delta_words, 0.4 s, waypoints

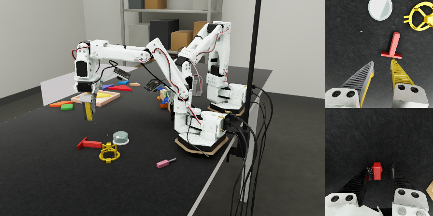R 42 324 787, -3 100 -1, -46 0 89, 23. L -176 261 667, -4 100 0, -4 0 -100, 19. Camera 340, 0 35 94, 100 0 0

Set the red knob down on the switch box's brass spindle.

R down 1 away 2 tipaway 0 L right 0 close 1
